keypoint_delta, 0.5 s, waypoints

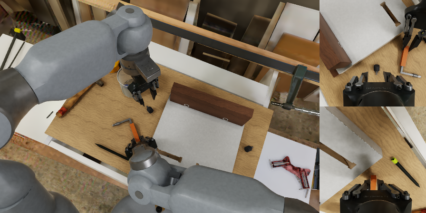R -75 764 190, -21 84 50, -93 0 -38, 17. L -37 716 304, 12 98 -15, -81 1 -58, 39. Camera 1161, 0 93 37, 100 0 0

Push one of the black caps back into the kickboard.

R502486494512500505488500495 L503543491507500502493500493
